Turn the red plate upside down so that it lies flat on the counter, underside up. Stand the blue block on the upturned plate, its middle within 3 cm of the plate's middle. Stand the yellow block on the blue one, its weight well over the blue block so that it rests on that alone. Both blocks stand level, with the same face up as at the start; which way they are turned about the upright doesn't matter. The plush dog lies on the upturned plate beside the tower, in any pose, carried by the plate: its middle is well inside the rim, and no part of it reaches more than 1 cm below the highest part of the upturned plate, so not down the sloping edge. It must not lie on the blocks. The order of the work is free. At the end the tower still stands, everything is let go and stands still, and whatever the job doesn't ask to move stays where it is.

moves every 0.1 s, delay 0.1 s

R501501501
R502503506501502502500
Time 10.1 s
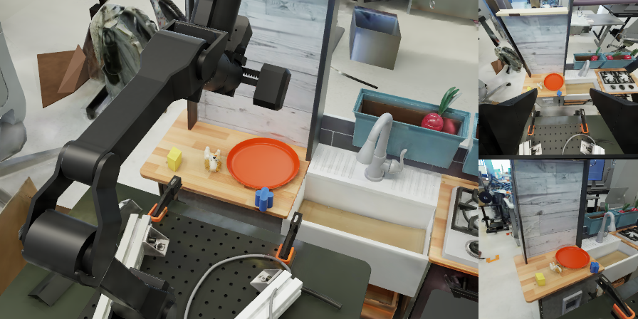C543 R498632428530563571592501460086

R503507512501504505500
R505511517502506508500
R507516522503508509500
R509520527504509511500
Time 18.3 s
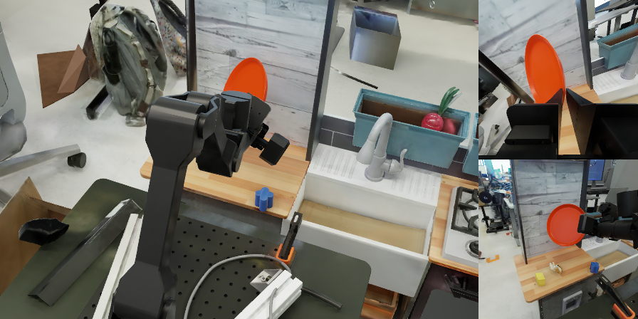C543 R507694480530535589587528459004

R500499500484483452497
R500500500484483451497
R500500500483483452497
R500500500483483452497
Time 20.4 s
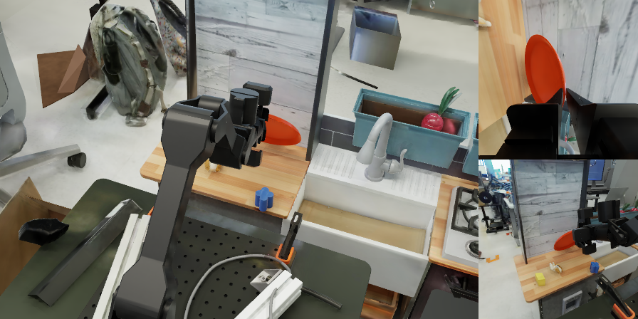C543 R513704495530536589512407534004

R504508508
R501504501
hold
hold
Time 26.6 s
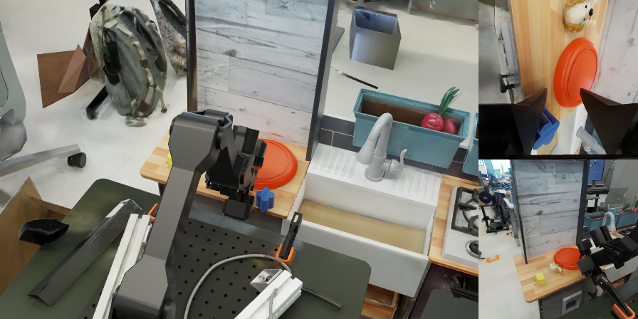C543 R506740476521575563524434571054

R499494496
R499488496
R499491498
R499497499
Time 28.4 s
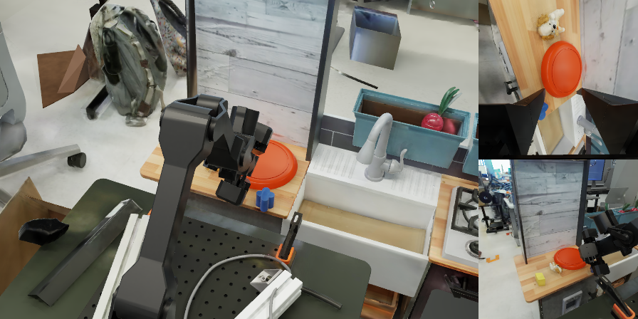C543 R506725474521575563543435563060

R499489500503509508500
R499495500507522519500
R500499499511535532500
R500500500513543539500
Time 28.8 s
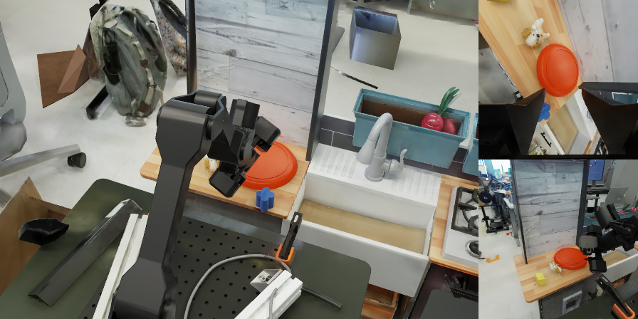C543 R506722474521575563569443544060

R499500500513542538500
R500499501513542537500
R500500500513543538500
R500500500508526523500
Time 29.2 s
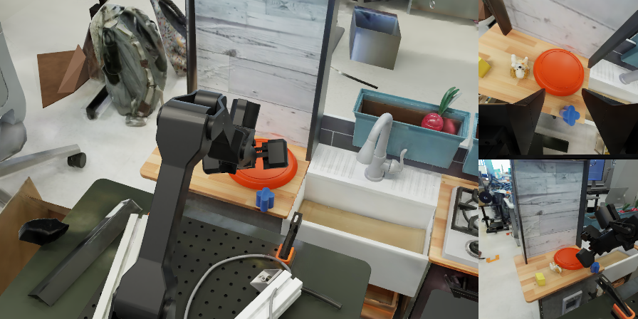C543 R505722474521575563598486484060

R500500500503509508500
hold
hold
hold
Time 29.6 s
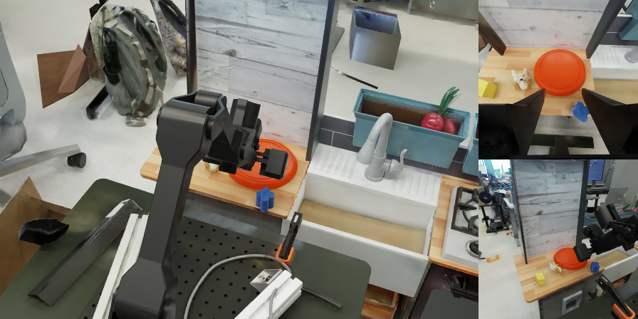C543 R505722474521575563595500468060

R495501507500498500500
R485505523500493499500
R470510542500487499500
R457514552500483500500
R452515551500483500500
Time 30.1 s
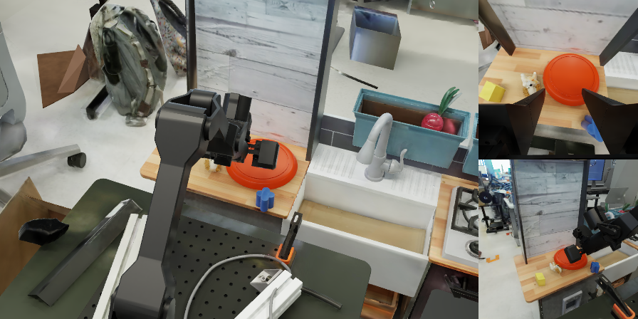C543 R497725485514575565598500479060

R456513541501485500500
R469509526501490500500
R487505510500496500500
R498502502
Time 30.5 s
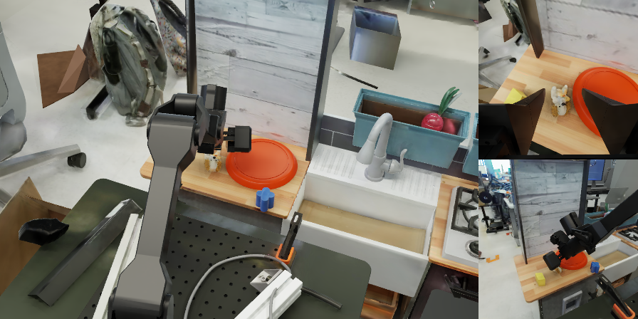C543 R482730499502574567600500497060

hold
hold
hold
R500512499
R498533499
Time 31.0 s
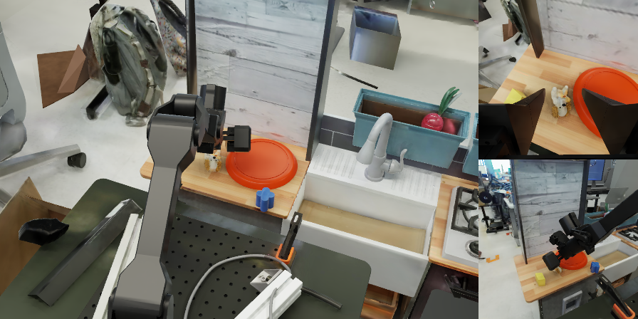C543 R482730499502574567600500497060

R498540497
R498524498
R500506499
R500498501
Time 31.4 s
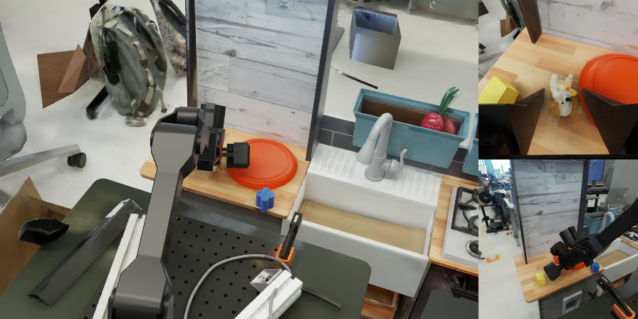C543 R482742498502575566600500497060

hold
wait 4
R501500500500499500495
R500500500500499500495
R500499501500500500492
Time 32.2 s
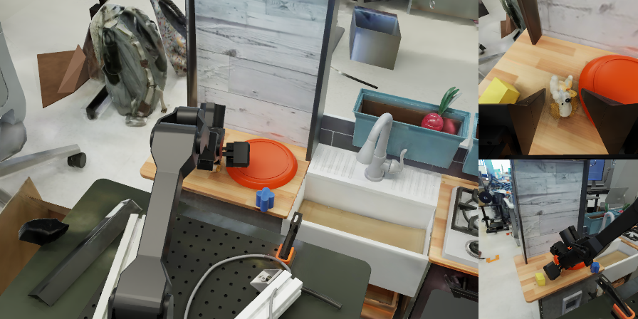C543 R482741498502575567600500497054

R500499501500500500492
R500500500500500500492
R500501500500500500492
R500501499500500500492
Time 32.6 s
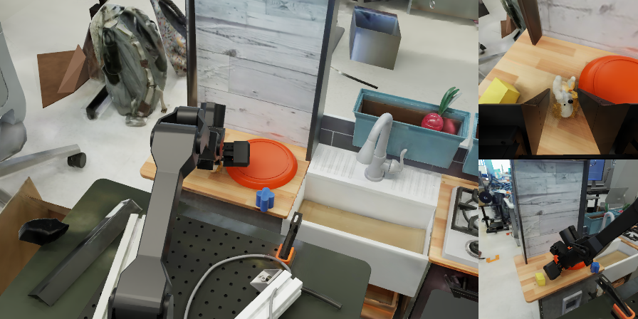C543 R482741498502575567600500498040

R499500500500500500492
R500501499500500501492
R501499501500500500492
R500501500500500500492
